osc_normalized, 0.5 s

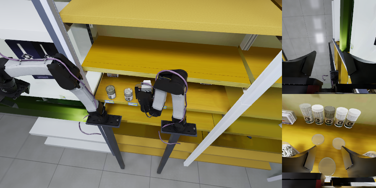R 222 -8 67, 99 10 -10, 10 -99 6, 78. L -33 632 205, 9 48 -87, 100 -7 6, 87. Camera -421 -54 841, 61 8 -79, 12 -99 0

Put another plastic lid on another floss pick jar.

[0.147, 0.097, -0.057, -0.005, 0.091, 0.238, -0.79, 0.000, 0.000, 0.000, 0.000, 0.000, 0.000, -1.00]
